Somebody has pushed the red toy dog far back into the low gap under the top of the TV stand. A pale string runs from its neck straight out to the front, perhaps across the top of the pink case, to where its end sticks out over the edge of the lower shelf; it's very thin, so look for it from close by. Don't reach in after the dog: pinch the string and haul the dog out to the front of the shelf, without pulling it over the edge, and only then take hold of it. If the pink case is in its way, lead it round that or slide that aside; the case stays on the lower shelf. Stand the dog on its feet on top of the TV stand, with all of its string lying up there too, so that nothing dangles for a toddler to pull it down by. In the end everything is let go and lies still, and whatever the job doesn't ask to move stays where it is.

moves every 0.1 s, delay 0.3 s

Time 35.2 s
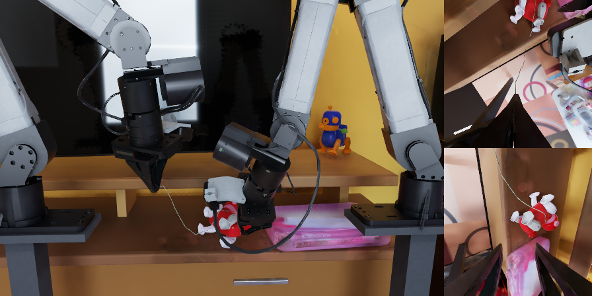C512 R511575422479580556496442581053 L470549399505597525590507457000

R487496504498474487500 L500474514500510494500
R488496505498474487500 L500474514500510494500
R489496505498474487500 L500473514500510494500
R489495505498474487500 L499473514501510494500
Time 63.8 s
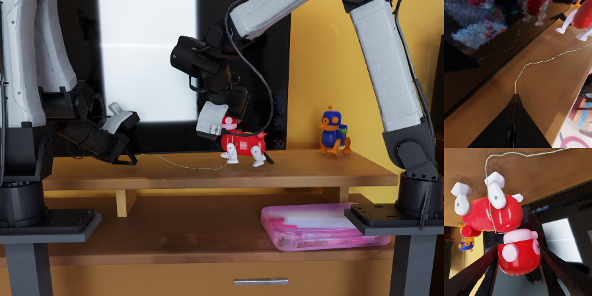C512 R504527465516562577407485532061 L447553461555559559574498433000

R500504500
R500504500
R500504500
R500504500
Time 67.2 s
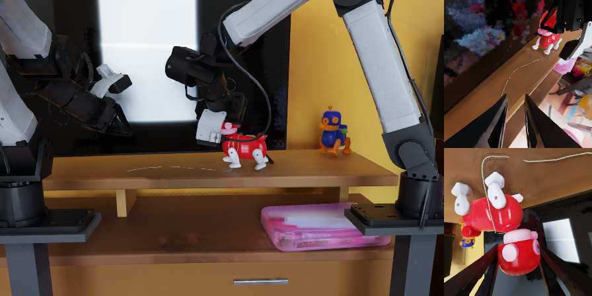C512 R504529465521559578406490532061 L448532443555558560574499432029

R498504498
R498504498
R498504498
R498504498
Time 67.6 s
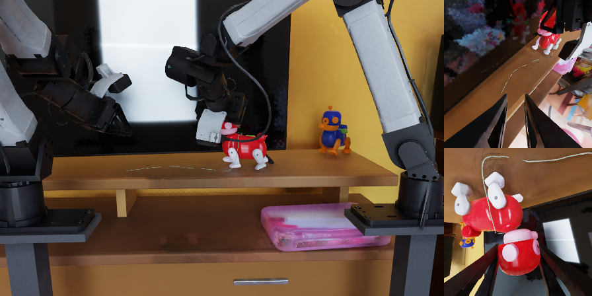C512 R504529465521559578406490532061 L448532443555558560574499432029

R498504499
R498504498
R498504498
R498504499
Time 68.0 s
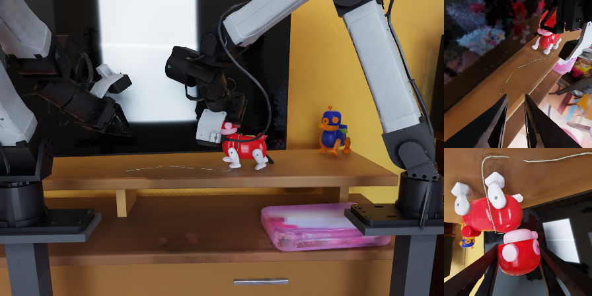C512 R504529465521559578406490532061 L448532443555558559574499433029

R498504498 L500498501
R498504498 L500498501
R498503499 L500498501
R498504499 L500498501
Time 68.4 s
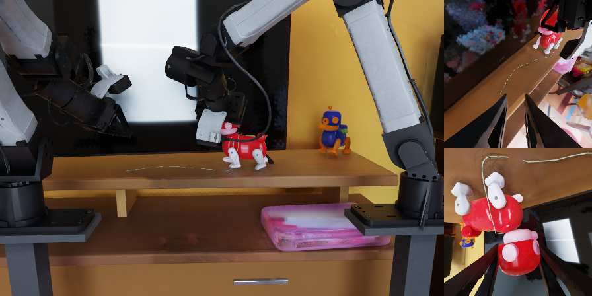C512 R504529465521559578406490532061 L447532443555559559574498433029

R498504498 L500498501
R498504498 L500498501
R498504498 L500498501
R498504498 L500498501
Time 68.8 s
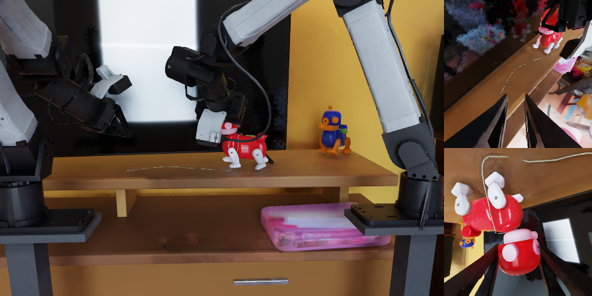C512 R504529465521559578406490532061 L447532443555559559574498433029

R498504499 L500498501
R498504498 L500498501
R498504498 L500498501
R498504498 L500498501
R498504498 L500498501
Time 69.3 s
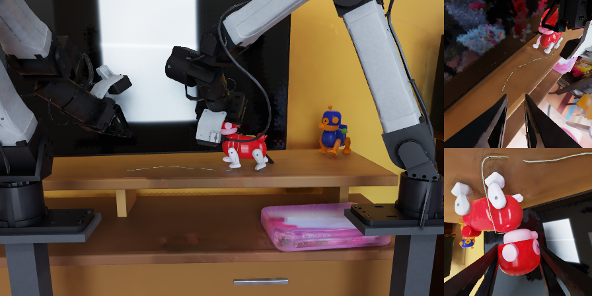C512 R504529465521559578406490532061 L447532443555559559574498433029

R498504498 L500498501
R498504498
R498504498
R498504498
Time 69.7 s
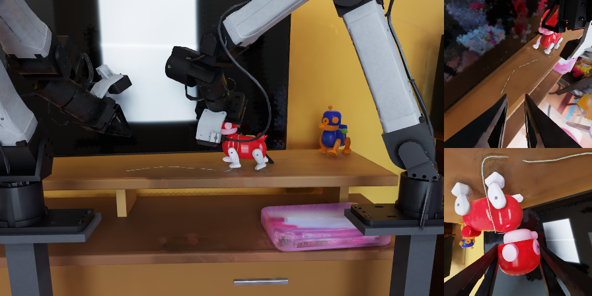C512 R504529465521559578406490532061 L447532443555559560574499433029

R498504498
R498504499
R498504498
R498504498
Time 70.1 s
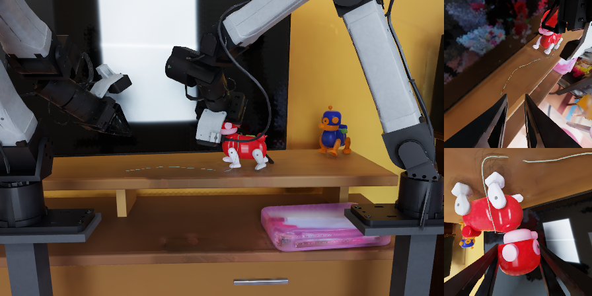C512 R504529465521559578406490532061 L447532443555559560574499433029

R498504498
R498504499
R499504499
R499504498
R499504498
R498504498
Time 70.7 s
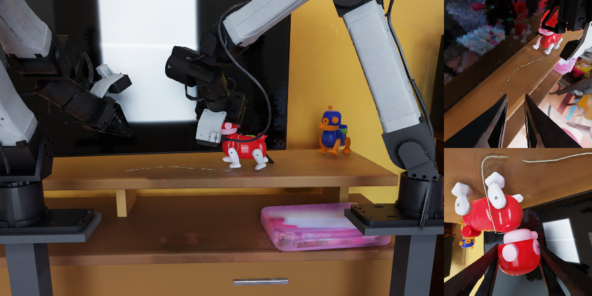C512 R504529465521559578406490532061 L447532443555559560574499433029

R498504498
R499504499
R498504498
R499504498
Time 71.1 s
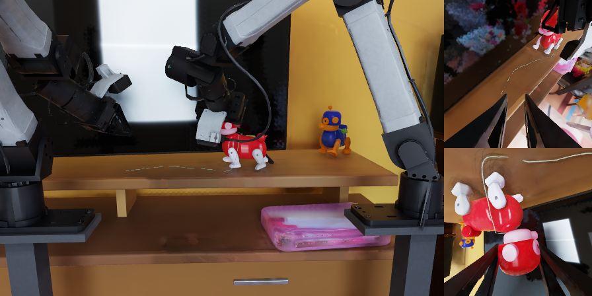C512 R504529465521559578406490532061 L447532443555559560574499433029

R498504498
R498504498
R499504499
R499504499
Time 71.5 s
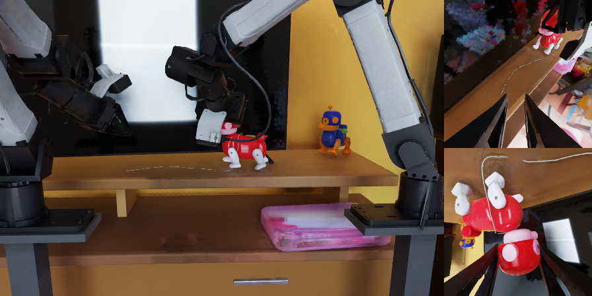C512 R504529465520559578406490532061 L447532443555559560574499433029

R498504498
R498504498
R498504498
R499504499
R498504499
R499504498
R499504498
R499504498
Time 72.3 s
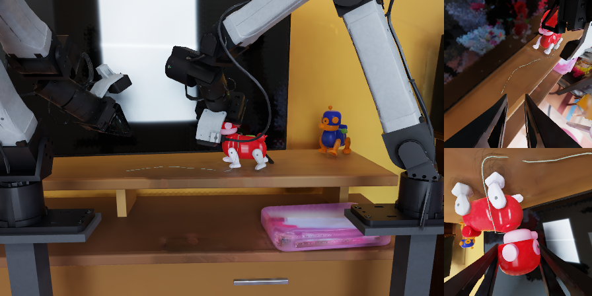C512 R504529465520559578406490532061 L447532443555559560574499433029

R498504499
R499504498
R498504498
R499504498
